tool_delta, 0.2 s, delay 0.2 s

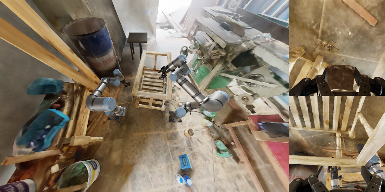R 168 733 686, -61 79 1, -3 -1 -100, 87. L -294 1010 763, 16 98 11, -38 -5 93, 62. Camera 1390, -1 87 49, 100 1 0

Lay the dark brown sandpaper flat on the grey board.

R500500500500500500501 L488501463500499503490
